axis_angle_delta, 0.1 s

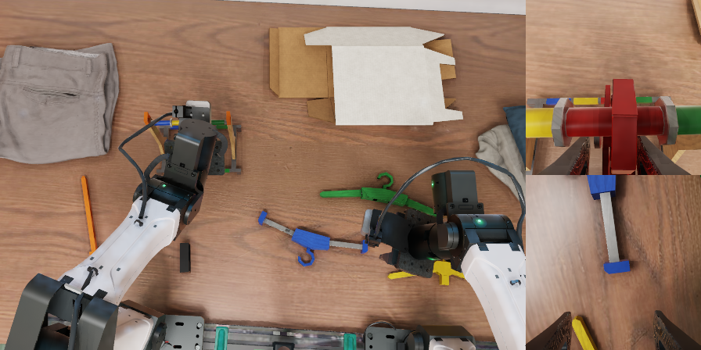R 182 -182 93, 6 33 -94, 98 -20 -1, 49. L 363 179 118, 73 4 -69, 5 -100 0, 28. Camera 48 39 921, 29 2 -96, 6 -100 0

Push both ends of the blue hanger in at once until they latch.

right position: 0.0 0.0 0.0; gripper: 5.0
left position: 0.0 0.0 0.0; gripper: 2.9
